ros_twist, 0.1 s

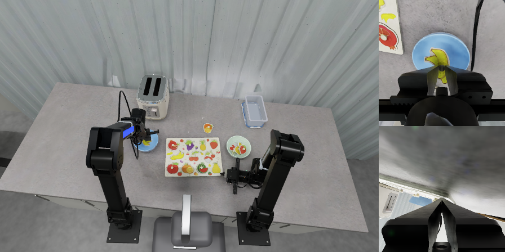R 234 -165 18, 28 79 -54, -95 14 -29, 0. L 383 237 92, 25 0 -97, -21 98 -5, 12. Camera -104 19 1037, 52 -1 -86, 2 -100 2

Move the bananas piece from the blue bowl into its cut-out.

right_twist: {linear: {x: 0.000, y: 0.000, z: 0.000}, angular: {x: 0.00, y: 0.00, z: 0.00}}
right_gripper: {position: 0.000}
left_twist: {linear: {x: -0.039, y: -0.073, z: 0.056}, angular: {x: -0.25, y: 0.15, z: 0.65}}
left_gripper: {position: 0.000}
